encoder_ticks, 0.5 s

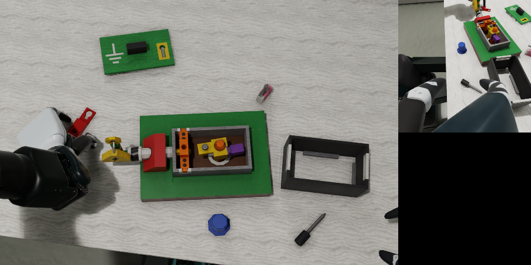R joints -119 -95 133 -28 51 3 3, 352 -258 225, 8 79 -61, 99 -11 -1, 48, tips -5 58 202, 1 119 199, -12 80 139, -35 88 135, -57 99 133. L joints -97 36 -141 -5 -110 13 65, 515 284 25, 39 -35 -85, 55 83 -10, 43, tips -16 74 181, -7 170 173, 5 111 123, 28 117 119, 51 127 115. Camera 196 -3 1006, 33 5 -94, 14 -99 0
697,968,3556,1724,2624,2081,2086,48,-5,58,202,1,119,199,-12,80,139,-35,88,135,-57,99,133,942,2454,441,1992,798,2201,2785,43,-16,74,181,-7,170,173,5,111,123,28,117,119,51,127,115

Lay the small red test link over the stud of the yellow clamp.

697,968,3556,1724,2624,2081,2086,50,-6,59,202,1,119,199,-12,80,138,-35,88,135,-57,99,133,945,2453,441,1993,801,2198,2784,0,-15,86,185,-7,162,173,5,111,123,28,117,119,51,127,115
